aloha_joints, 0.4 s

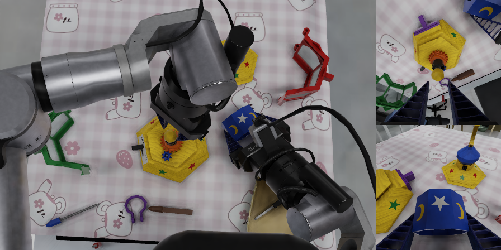R joints 9 -23 18 -120 -32 39 -110, 371 -97 35, 71 50 -50, 58 -82 0, 74. L joints -96 33 -78 -83 99 94 56, 328 49 146, -16 13 -98, -63 -78 0, 35. Camera 162 15 968, 21 1 -98, 3 -100 0
[-1.679, 0.577, -1.369, -1.447, 1.719, 1.634, 0.980, 0.34, 0.153, -0.403, 0.314, -2.093, -0.561, 0.677, -1.920, 0.71]

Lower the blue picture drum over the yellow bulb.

[-1.679, 0.577, -1.369, -1.447, 1.720, 1.634, 0.980, 0.34, 0.156, -0.402, 0.316, -2.094, -0.560, 0.668, -1.923, 0.33]
